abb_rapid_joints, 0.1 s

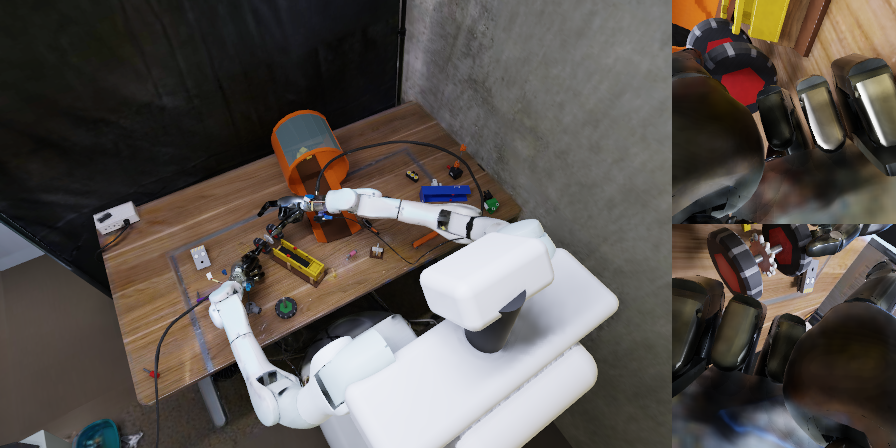R joints -16 -23 -56 -83 14 -20 7, 602 161 150, -10 96 -27, -96 -2 29, 94, tips 23 -106 246, 22 -222 245, 32 -137 143, 51 -142 133, 63 -143 118. L joints 51 27 0 -89 -29 46 -24, 586 204 66, 28 -96 -6, 37 16 -91, 69, tips -49 128 237, -52 211 237, -17 148 143, 1 156 132, 19 160 122. Camera -127 333 1249, 48 -28 -83, -50 -86 0
T_ROB_R: MoveAbsJ [-16.4,-23.0,-55.8,-82.8,14.0,-19.7,7.0], vmax, fine, tool0;
T_ROB_R: g_MoveTo 94.0;
T_ROB_R: Set_thumb [22.9,-105.7,246.1];
T_ROB_R: Set_index [22.1,-222.3,245.1];
T_ROB_R: Set_middle [31.6,-137.1,143.3];
T_ROB_R: Set_ring [50.8,-142.0,132.8];
T_ROB_R: Set_little [62.5,-143.5,118.2];
T_ROB_L: MoveAbsJ [51.2,27.2,0.5,-88.8,-28.7,46.2,-24.3], vmax, fine, tool0;
T_ROB_L: g_MoveTo 69.2;
T_ROB_L: Set_thumb [-49.0,128.1,237.3];
T_ROB_L: Set_index [-52.0,211.2,236.8];
T_ROB_L: Set_middle [-17.1,148.2,143.2];
T_ROB_L: Set_ring [0.6,156.0,132.3];
T_ROB_L: Set_little [18.9,160.4,121.9];

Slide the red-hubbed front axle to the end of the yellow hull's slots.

T_ROB_L: MoveAbsJ [52.2,27.1,0.1,-90.1,-28.9,46.5,-23.8], vmax, fine, tool0;
T_ROB_L: g_MoveTo 26.2;
T_ROB_L: Set_thumb [-49.3,127.4,237.2];
T_ROB_L: Set_index [-51.7,210.5,236.9];
